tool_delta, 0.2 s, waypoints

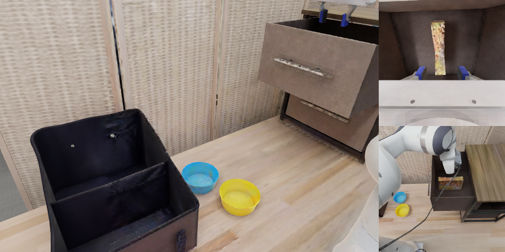R 437 118 833, 16 98 11, -52 -1 86, 59. Camera 588, 1 51 86, 100 -1 0

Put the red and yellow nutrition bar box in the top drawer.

R504502498501502497501
